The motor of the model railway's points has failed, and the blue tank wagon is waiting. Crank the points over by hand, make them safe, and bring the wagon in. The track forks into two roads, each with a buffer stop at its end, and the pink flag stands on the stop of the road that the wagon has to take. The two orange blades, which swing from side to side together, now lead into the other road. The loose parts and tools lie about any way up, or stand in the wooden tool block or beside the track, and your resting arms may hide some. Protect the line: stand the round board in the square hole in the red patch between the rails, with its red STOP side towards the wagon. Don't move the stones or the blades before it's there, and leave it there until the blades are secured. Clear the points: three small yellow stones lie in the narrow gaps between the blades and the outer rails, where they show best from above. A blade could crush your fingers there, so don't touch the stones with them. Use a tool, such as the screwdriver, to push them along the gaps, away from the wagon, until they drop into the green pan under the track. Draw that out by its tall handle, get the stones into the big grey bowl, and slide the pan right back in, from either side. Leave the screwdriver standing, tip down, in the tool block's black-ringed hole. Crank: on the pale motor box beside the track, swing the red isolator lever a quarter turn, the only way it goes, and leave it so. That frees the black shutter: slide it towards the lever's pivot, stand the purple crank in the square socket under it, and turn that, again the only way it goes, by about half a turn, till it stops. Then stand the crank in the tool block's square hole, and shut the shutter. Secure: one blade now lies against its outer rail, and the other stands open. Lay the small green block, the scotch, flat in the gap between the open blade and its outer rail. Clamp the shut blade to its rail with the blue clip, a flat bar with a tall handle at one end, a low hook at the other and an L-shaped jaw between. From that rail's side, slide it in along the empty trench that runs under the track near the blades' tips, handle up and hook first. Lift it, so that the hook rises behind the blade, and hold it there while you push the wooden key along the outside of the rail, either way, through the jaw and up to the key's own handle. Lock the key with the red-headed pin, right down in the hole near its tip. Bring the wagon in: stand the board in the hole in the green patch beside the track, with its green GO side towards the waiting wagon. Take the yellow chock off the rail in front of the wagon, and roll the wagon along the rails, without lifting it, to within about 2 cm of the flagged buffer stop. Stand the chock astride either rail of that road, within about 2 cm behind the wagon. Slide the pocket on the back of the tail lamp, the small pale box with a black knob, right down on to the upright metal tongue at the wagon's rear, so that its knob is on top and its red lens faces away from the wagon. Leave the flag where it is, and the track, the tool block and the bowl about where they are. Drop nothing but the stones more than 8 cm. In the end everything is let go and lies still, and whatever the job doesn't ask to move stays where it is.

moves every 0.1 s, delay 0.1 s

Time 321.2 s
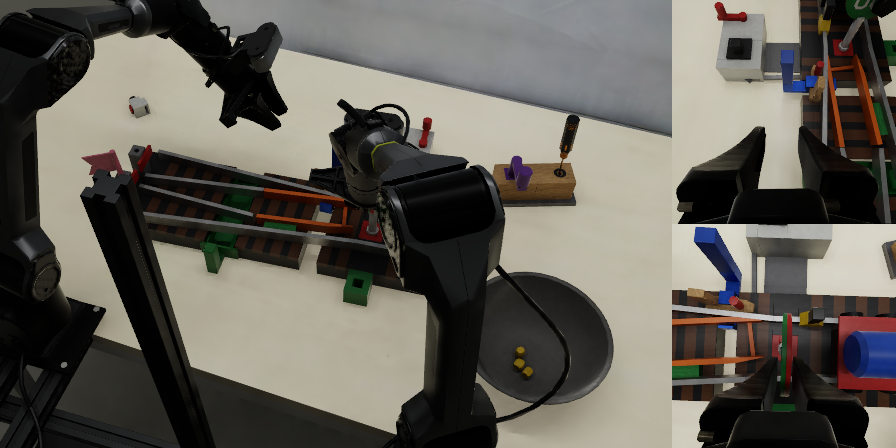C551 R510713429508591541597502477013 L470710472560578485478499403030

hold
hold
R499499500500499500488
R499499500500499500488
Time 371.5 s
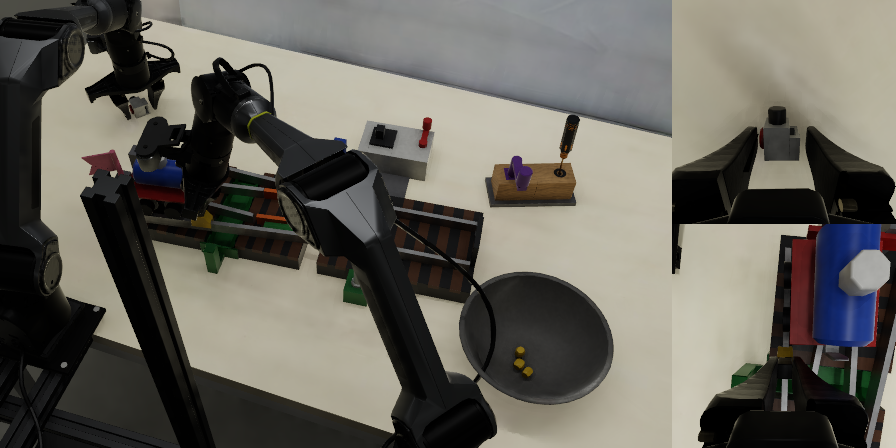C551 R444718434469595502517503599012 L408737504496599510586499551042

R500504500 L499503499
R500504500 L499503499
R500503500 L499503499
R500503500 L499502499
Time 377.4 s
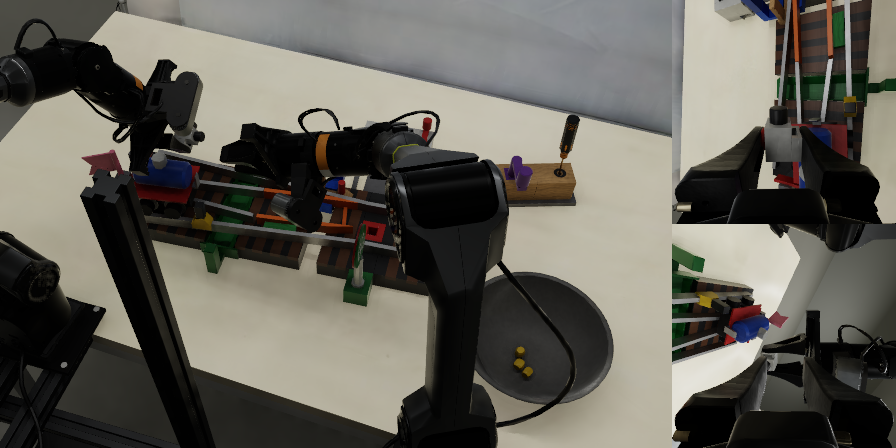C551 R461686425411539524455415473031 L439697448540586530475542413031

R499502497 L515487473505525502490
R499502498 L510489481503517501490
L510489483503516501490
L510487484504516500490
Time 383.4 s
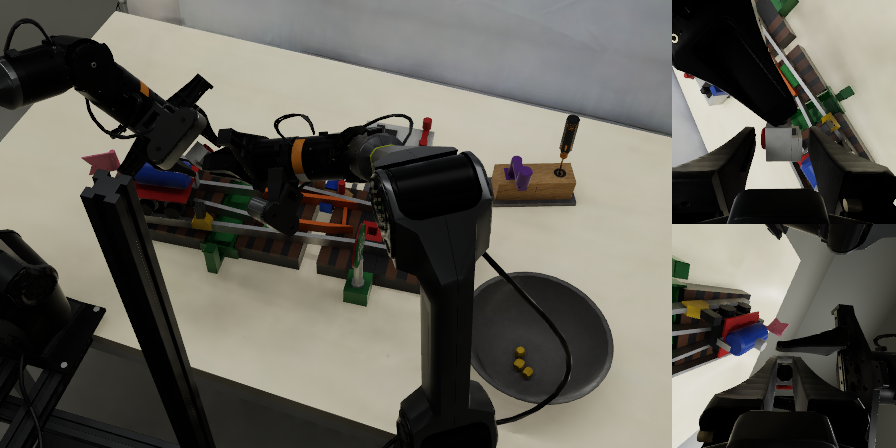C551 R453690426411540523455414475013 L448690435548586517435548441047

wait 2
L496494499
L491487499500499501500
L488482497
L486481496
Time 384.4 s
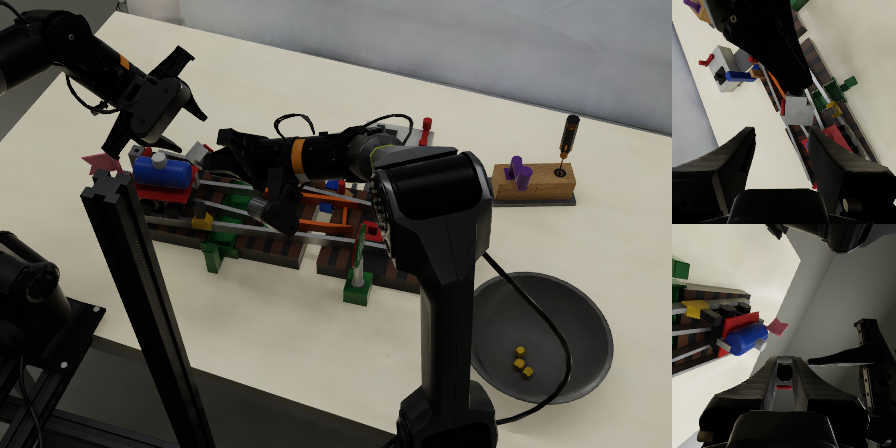C551 R453690426411540523455414475013 L444681439549585521441550436047

R509499509496513501490 L495507530490489499500
R501499505494514502490 L494510529489489498500
R492500501491515503490 L492513531488488498500
R490501499491513503490 L492512527489490498500
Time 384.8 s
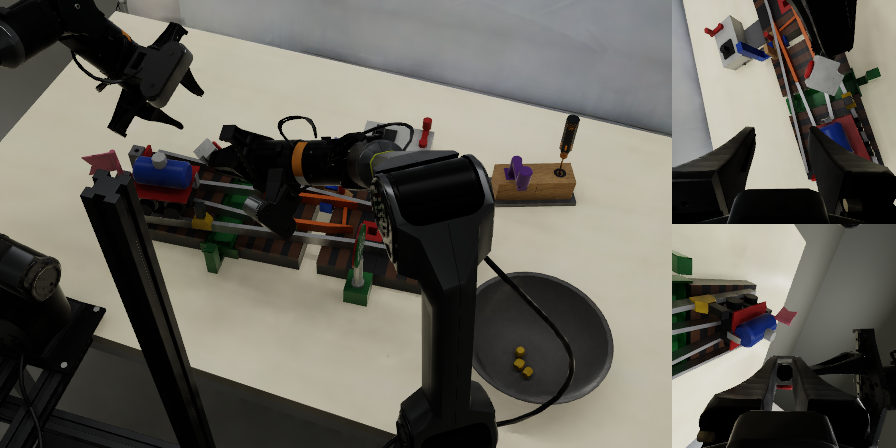C551 R454691428415541533453413486013 L441682451548585519453544423047

R487503494489512503490 L490513527489490497500
R484506489488512503490 L487515529488489496500
R486505489489511503490 L488514526489490496500
R487505488488512503490 L486515527489490495500
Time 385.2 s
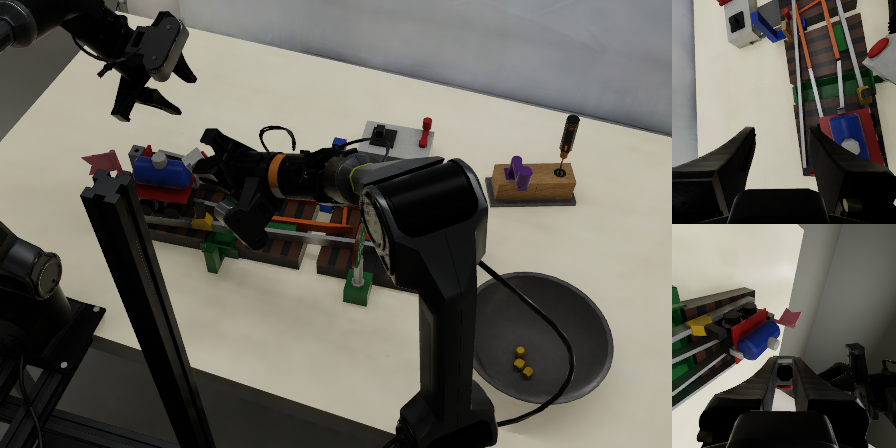C551 R448694425419544538454411504013 L436687463549586516469535412047

R488505488488513503490 L484517528488489495500
R491504491489513503490 L485516525489491495500
R492503491490513503490 L483517525490490494500
R494503491490513502490 L480517526490490494500
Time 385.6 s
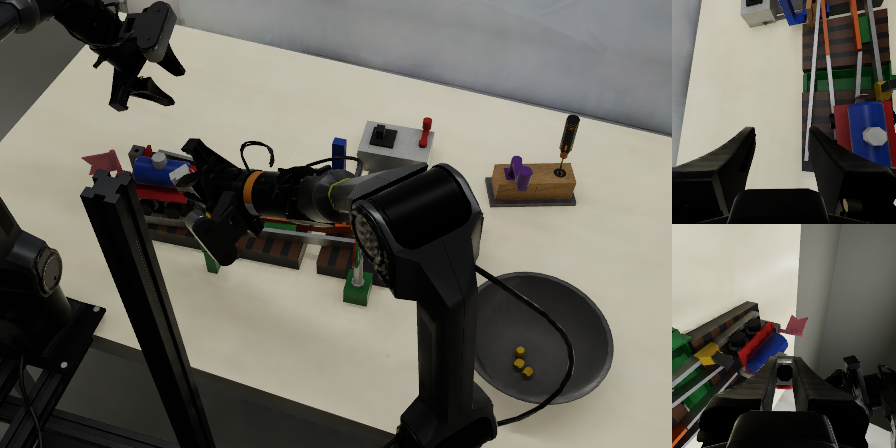C551 R444696421423547543458412521013 L430693472552584513482526405047

R495502492491513502490 L481516524490490494500
R495501492489515501490 L488511514493494496500
R495500492488517501490 L496506504496498497500
R497498495486518501490 L501503499
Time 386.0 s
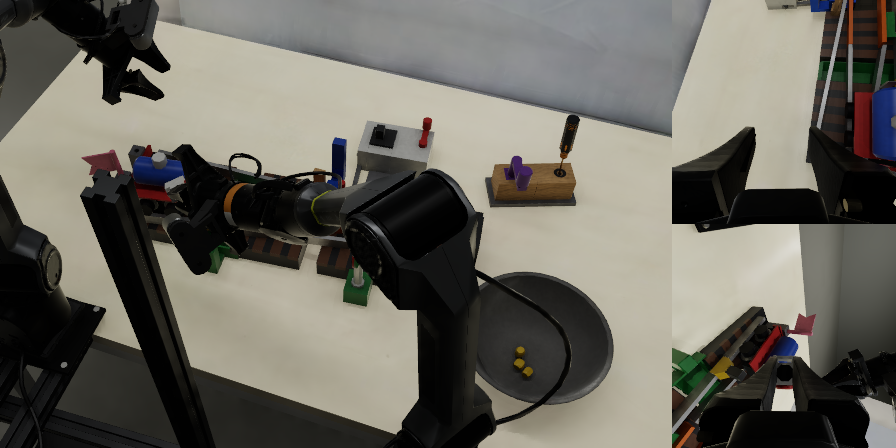C551 R442698419429552549463415536013 L425697478554583513493520402047

R497494499485518501490 L502502497
R497491505484517502490 L501502497
R497491508483515502490 L501503497
R497491510481513502490 L501502498
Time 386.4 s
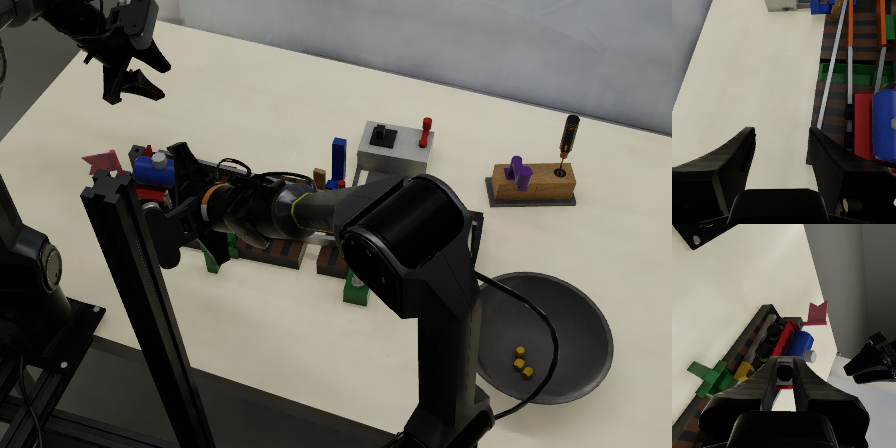C551 R441698418440561552472423557013 L425697478555582512493520402047

R496494510479511502490 L501501499
R495497509478507503490
R497497510477507504490
R499497513478507505490
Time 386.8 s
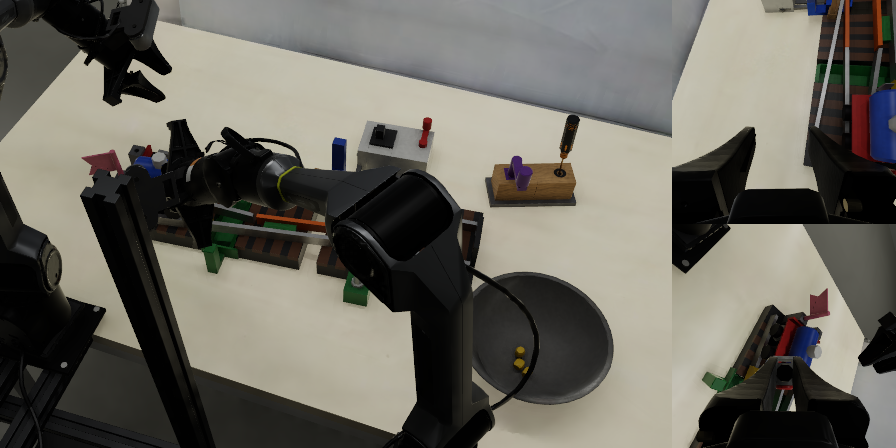C551 R439696422444570544483438576013 L425697478556582511492518402047

R499497514478507506490
R503499517478507506490
R505501519478507506490
R513504524479509505490
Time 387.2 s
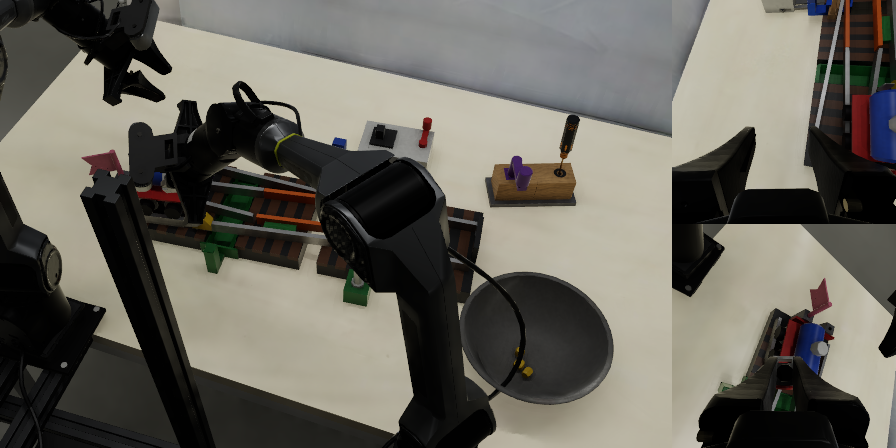C551 R439696428443576529495461592013 L425697478556582511492518402047

R519506527481510504490
R517505521486509503490
R516505519488508503490
R513504517489507503490
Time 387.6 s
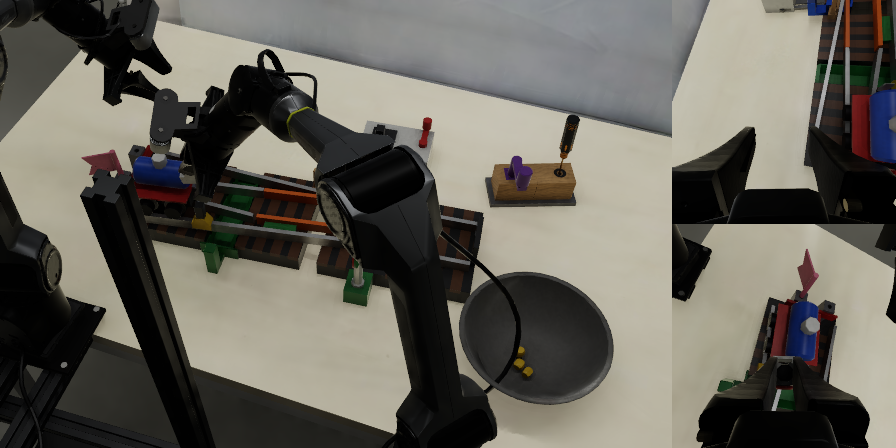C551 R444698436443579522507478597013 L425697478556582511492518402047

R513504517489506503490
R512503514491506503490
R505503510491504503490
R499503507492502504490
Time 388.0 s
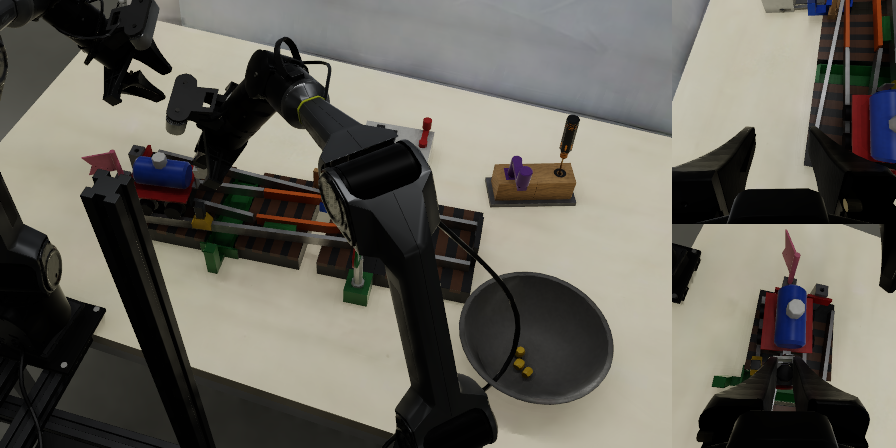C551 R447701441442580518513488598013 L425697478556582511492518402047

R496503505493500504490
R496503505493500504490
R496502505494500504490
R496502505494500504490
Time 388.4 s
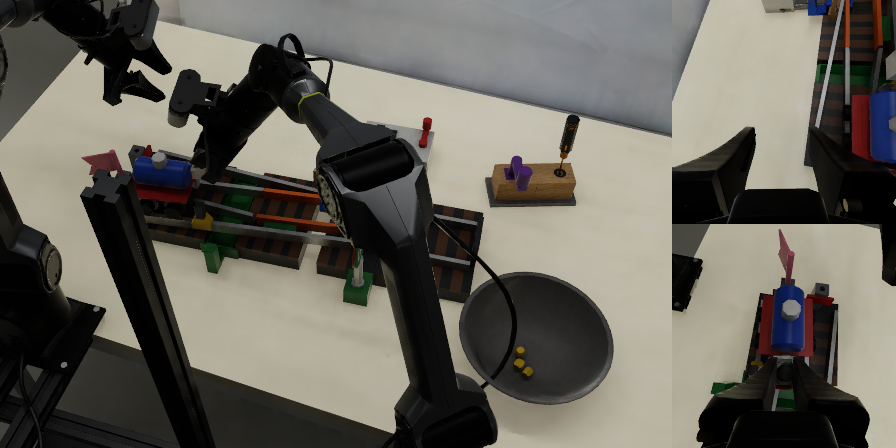C551 R446703443439579512515496599013 L425697478556582511492518402047

R497501504495500503490
R499499502497500502490
R501498500
R501497500
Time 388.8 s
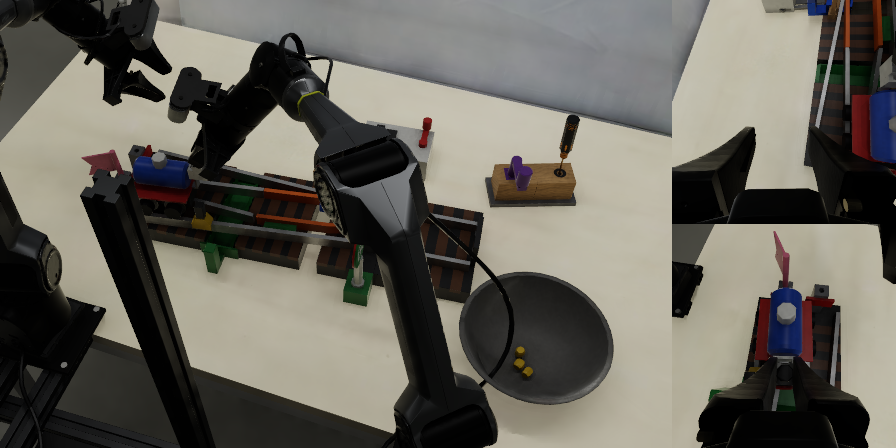C551 R445704444437577509515500599013 L425697478556582511492518402047

R501496500
R502496500
R501497501
R501497501
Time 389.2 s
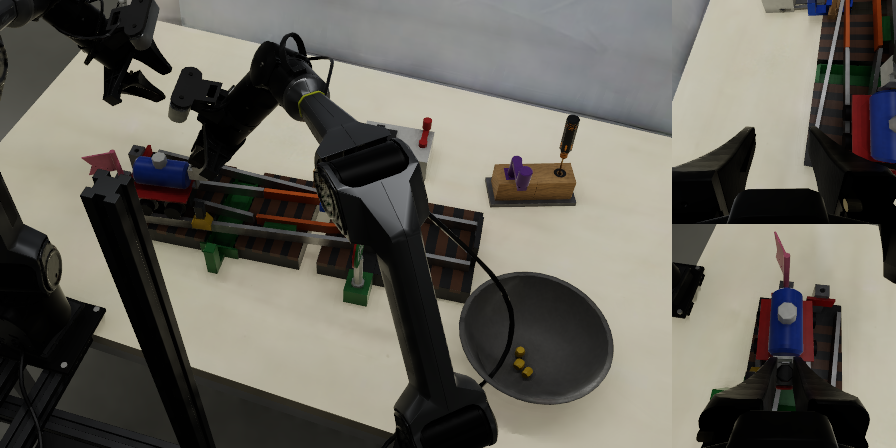C551 R445704444437577509515501599013 L425697478556582511492518402047

R500498500
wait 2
R500501500
R500503500
R500504500
R500506500
R501510499
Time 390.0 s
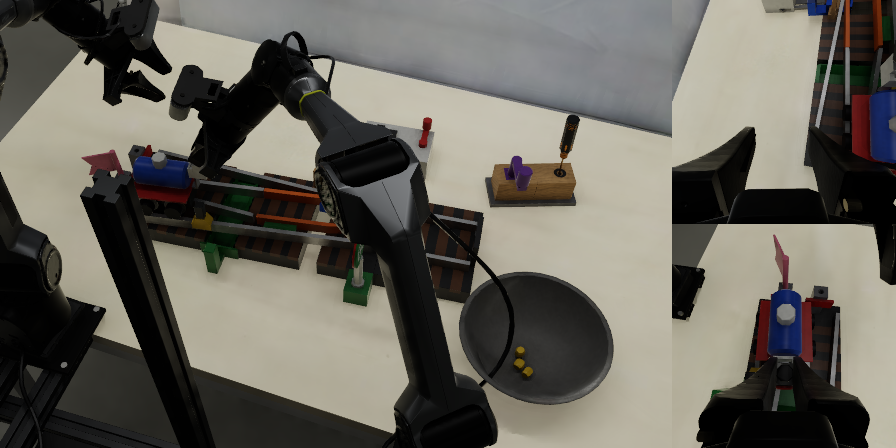C551 R445704444437577509515501599013 L425697478556582511492518402047

R501512499
R501512500
R500509502
R500507502
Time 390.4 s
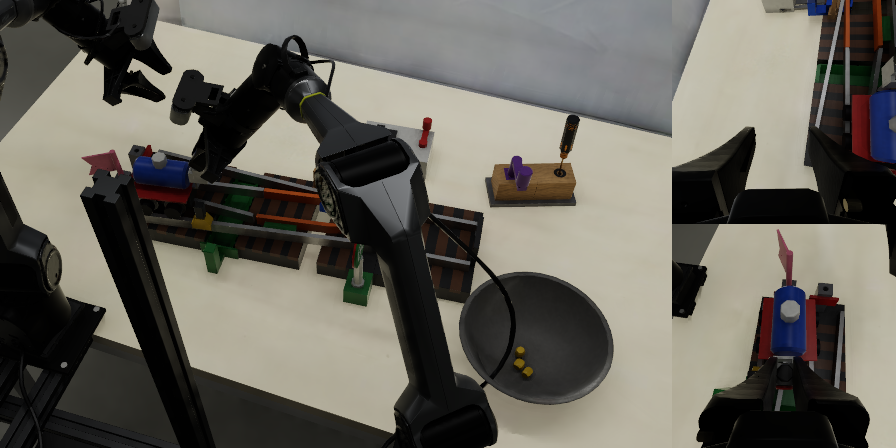C551 R445705444437577508515502599013 L425697478556582511492518402047

R501507502
R501506502
R500506501
R500505501
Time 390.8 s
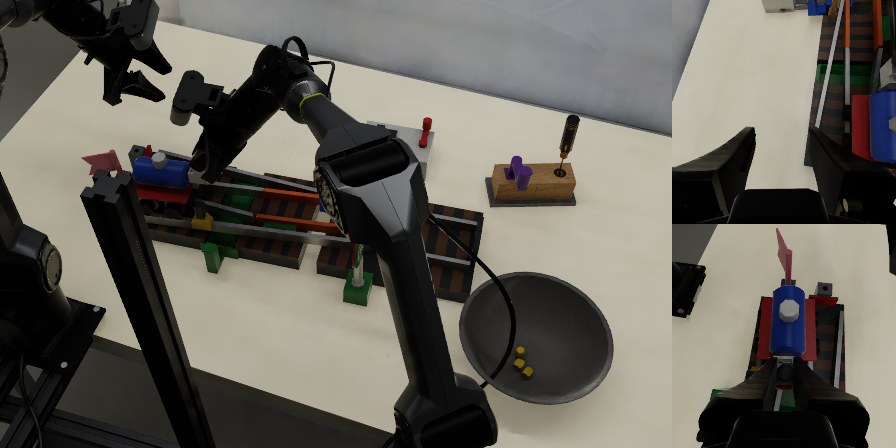C551 R445706444437577508515502599013 L425697478556582511492518402047

R500504501
hold
hold
hold
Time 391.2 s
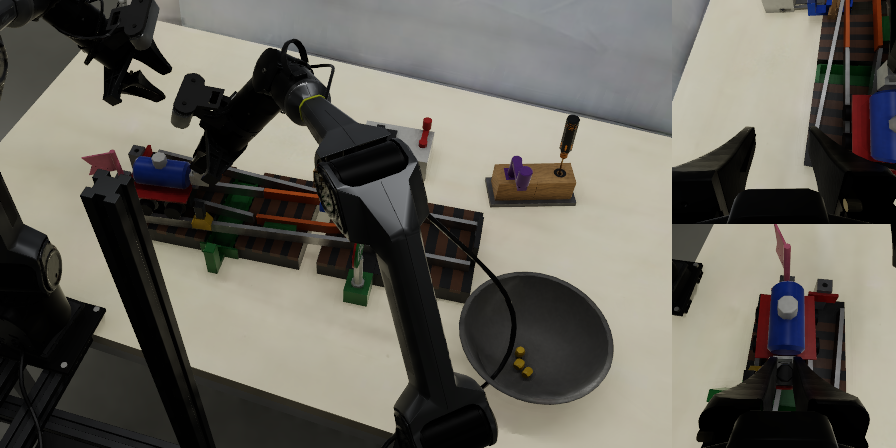C551 R445707444437577508515502599013 L425697478556582511492518402047

hold
R500502500
R500505500
R500507500
R499508500
R499509500
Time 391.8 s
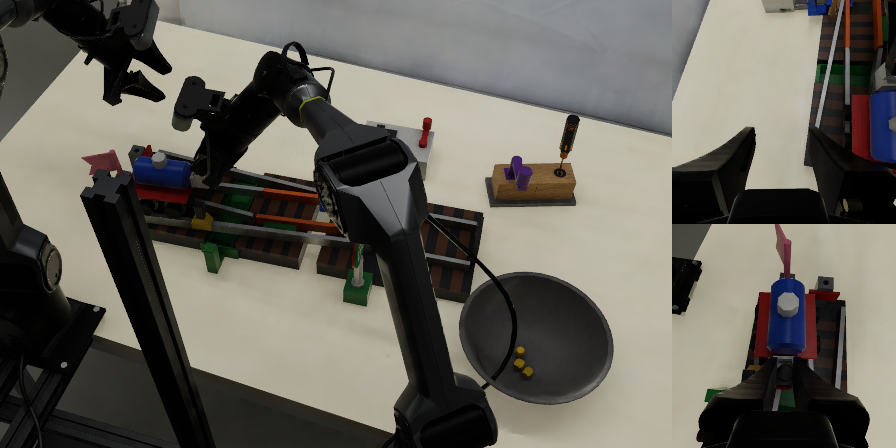C551 R445709444437577508515502599013 L425697478556582511492518402047

R500507500
R499504500
hold
hold
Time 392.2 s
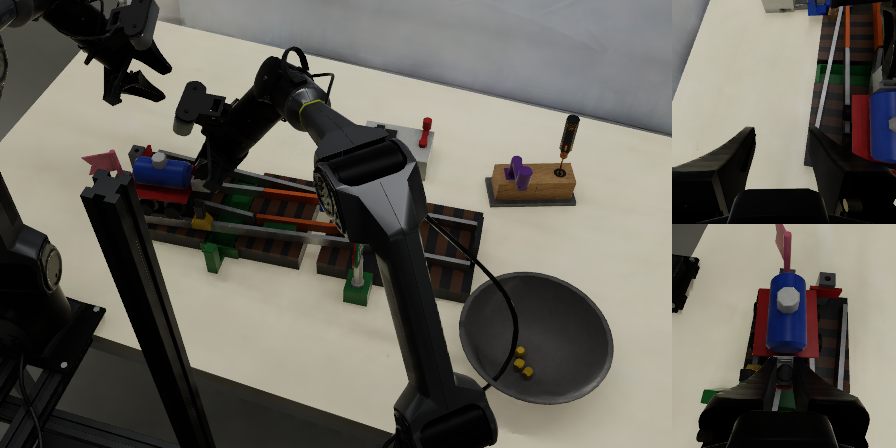C551 R445710444437577508515502599013 L425697478556582511492518402047

hold
R500501500500500500518
R500501500500500500518
R500501499500500500513
hold
